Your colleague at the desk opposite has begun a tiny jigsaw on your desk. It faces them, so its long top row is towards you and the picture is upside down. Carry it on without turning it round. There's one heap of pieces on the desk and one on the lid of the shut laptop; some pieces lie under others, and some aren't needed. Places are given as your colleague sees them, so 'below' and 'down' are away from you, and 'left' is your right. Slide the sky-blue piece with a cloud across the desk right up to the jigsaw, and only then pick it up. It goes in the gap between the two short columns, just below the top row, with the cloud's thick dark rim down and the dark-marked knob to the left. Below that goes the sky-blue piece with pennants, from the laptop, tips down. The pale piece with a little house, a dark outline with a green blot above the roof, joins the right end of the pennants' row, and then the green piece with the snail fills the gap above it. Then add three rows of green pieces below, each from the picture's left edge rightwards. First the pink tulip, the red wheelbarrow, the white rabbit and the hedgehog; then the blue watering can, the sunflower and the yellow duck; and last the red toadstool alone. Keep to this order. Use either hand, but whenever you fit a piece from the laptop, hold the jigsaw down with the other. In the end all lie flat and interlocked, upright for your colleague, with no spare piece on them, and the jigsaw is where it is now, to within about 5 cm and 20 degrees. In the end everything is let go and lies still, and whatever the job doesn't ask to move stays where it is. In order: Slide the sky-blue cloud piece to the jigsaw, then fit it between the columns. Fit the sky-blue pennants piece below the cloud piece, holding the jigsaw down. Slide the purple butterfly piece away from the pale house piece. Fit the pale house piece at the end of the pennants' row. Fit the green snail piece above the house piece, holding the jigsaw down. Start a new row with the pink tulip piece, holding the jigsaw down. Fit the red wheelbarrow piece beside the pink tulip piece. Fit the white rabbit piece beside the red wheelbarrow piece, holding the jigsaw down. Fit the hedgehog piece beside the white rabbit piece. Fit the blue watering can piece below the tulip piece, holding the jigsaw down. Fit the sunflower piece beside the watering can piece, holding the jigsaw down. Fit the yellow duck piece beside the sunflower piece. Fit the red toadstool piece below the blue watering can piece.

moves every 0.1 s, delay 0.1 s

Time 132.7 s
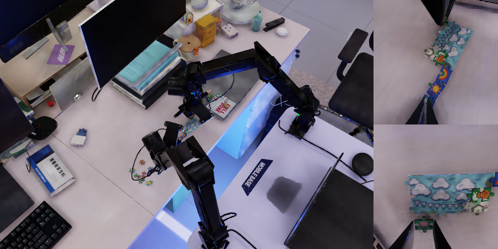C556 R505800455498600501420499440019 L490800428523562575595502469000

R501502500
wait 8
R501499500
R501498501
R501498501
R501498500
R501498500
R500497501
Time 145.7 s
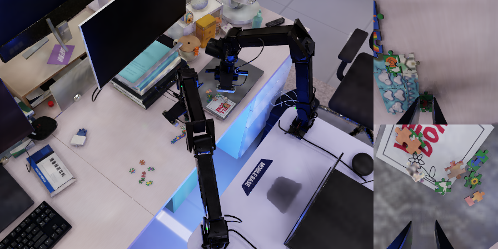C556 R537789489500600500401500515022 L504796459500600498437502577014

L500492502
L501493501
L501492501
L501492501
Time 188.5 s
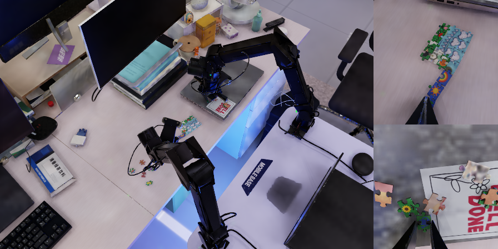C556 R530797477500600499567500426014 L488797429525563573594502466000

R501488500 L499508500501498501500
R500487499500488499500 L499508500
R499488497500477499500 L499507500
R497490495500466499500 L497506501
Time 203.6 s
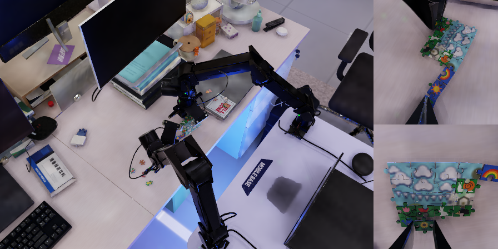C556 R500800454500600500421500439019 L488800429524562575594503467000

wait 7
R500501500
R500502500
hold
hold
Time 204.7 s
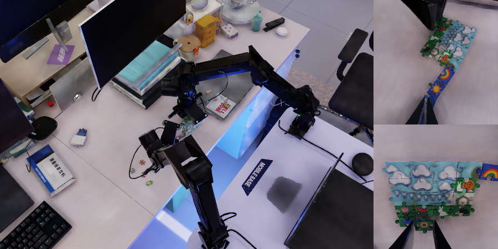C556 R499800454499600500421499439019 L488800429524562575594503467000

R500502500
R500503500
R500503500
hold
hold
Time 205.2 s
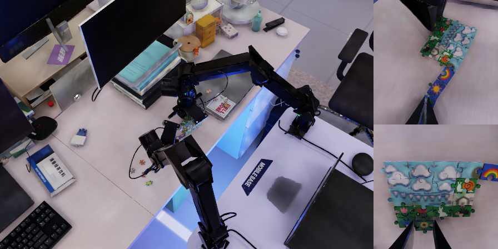C556 R499801454499600500421499439019 L488800429524562575594503467000

hold
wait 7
R500500500500500500514
hold
R500500500500500500496
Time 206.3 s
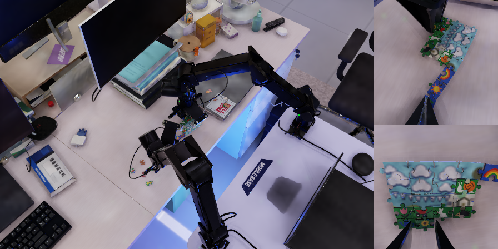C556 R499801454499600500421499439026 L488800429524562575594503467000

R500500500500500500491
R500500500500500500495
hold
hold
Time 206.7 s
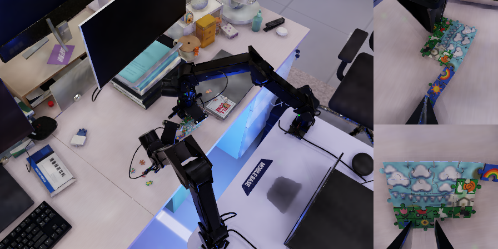C556 R499801454499600500421499439022 L488800429524562575594503467000

hold
R500495500
R500490500
R500490500
R500494500
R500496500
R499496500
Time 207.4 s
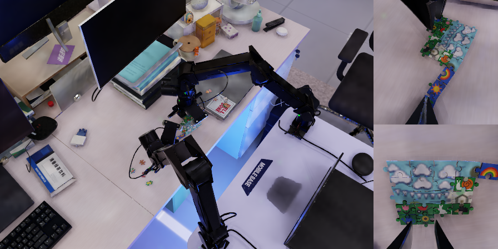C556 R499800454500600500421500439022 L488800429524562575594503467000

R499496500
R500497500
R500498500
hold
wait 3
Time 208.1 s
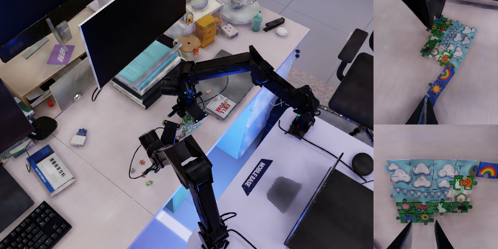C556 R499799454499600500421499439022 L488800429524562575594503467000

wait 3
L500497501501500501500
L499493502
L498489503503500502500
L497485504504500503500
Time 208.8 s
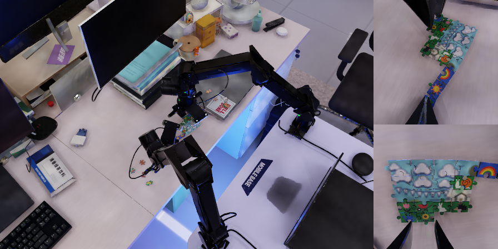C556 R499799454499600500421499439022 L487800428523563574595503468000

L497483506505501503500
L498482507506501502500
L499483508506502502500
L499485508506502502500
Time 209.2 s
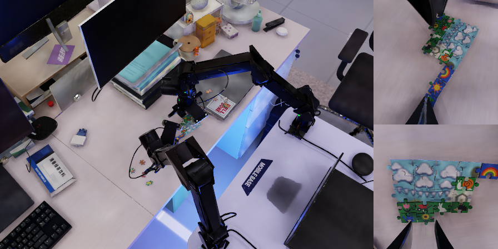C556 R499799454499600500421499439022 L487799428521564574595504469000

L499486507506502501500
L498486507506501501500
L499486508506502501500
L500486508506502501500
L500488507506502501500
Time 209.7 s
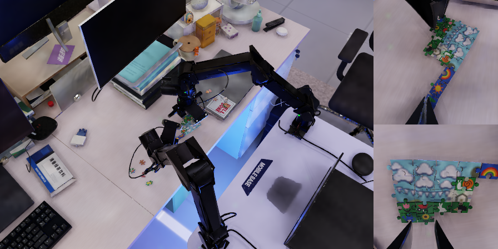C556 R499799454499600500421499439022 L487798428521563575595505469000

L500492504504501501500
L500496502
hold
hold
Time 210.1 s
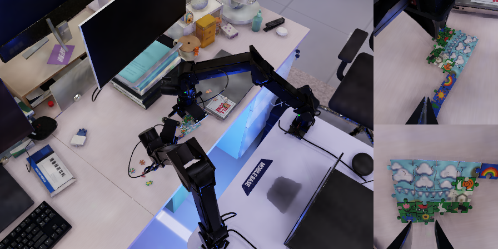C556 R499799454499600500421499439022 L486795430521560577594508468000

R504483503500502500500 L497496493495495501535
R508466506500504500500 L494491486490490502535
R521459516500509500500 L483493464478480503526
R532464523500513500500 L476498445469473503507
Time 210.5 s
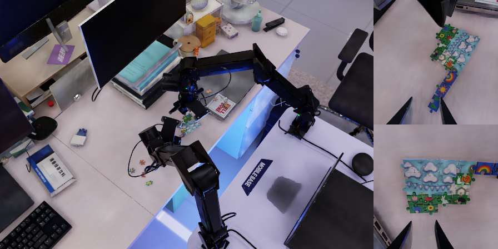C556 R501791455499600500420499441022 L485792426514566574596508474031

R547476534500517499500 L468504426462466500500
R553483538500519499500 L463508415459463497500
R555489541500519500500 L466513417460464492500
R553493542500519501500 L471515424462466490500
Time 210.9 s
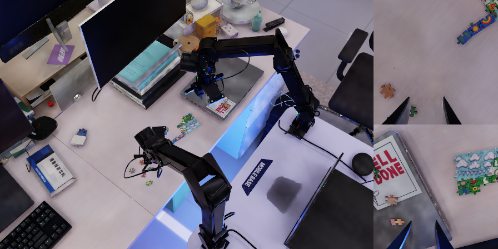C556 R519781468501600500409500459022 L475789403492591540599504511034

R546499536500517501500 L482521445471475490500
R539502530500516501500 L491525462478482492500
R524507519500511501500 L497516480488490495500
R514509511500508501500 L499506491494496499500
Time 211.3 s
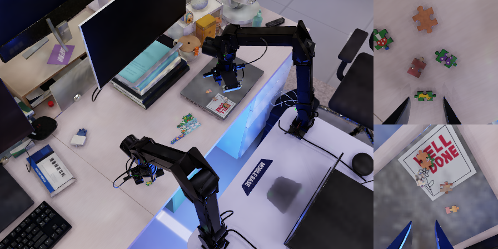C556 R536780482500600500402500479022 L469795387495600507592501539034

R503507504500504501500 L500501495497499500500
R499503502 L500501495
R498501501 L499501495
R498501501 L500501496
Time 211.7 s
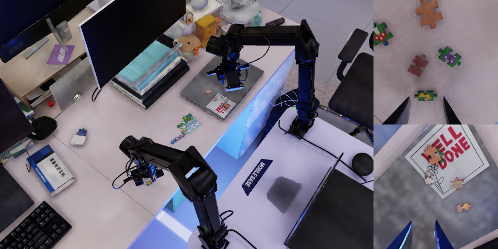C556 R538782484500600500401500483022 L469795387496600506592501540034

R499501501 L500501497
L500501497
hold
hold
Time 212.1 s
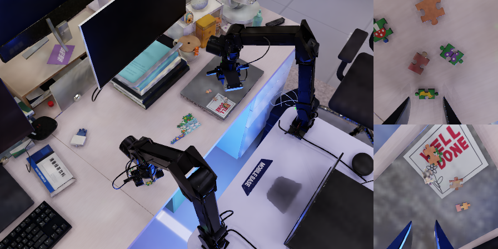C556 R538782484499600500401499484022 L469795386496600504591502540034

hold
L500503500
L499506500
L499506500
L499506500
L500506500
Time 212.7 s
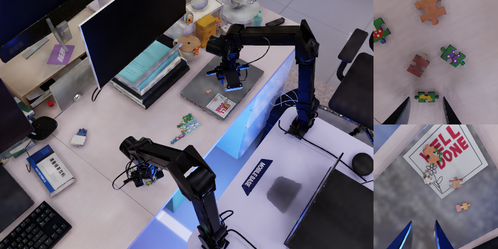C556 R538782484499600500401499484022 L469797386496600504591502540034

L500505500
L500503500
hold
hold
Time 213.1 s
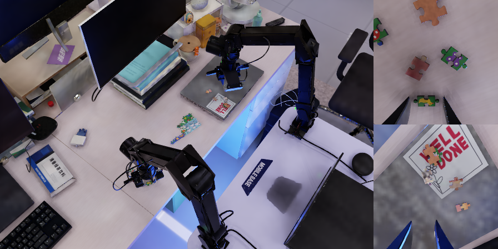C556 R538782484499600500401499484022 L469798386496600504591502540034

hold
hold
L500500499501499500487
L500500499501499500487
L499500499500500501491
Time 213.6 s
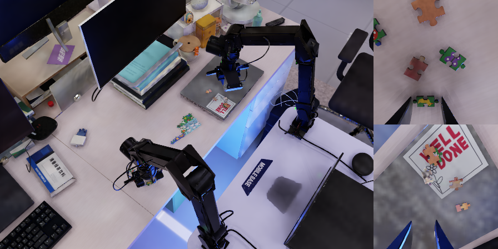C556 R538782484499600500401499484022 L469798386497600505591501541028

L498500499499500501495
L499500499499500501495
L499500499499500501495
L499500499499500501505
hold
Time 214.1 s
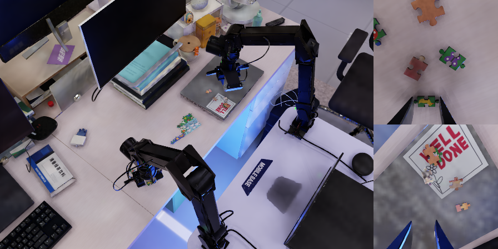C556 R538782484499600500401499484022 L469798386497600505591501541027

hold
hold
hold
L500498500
L500496500
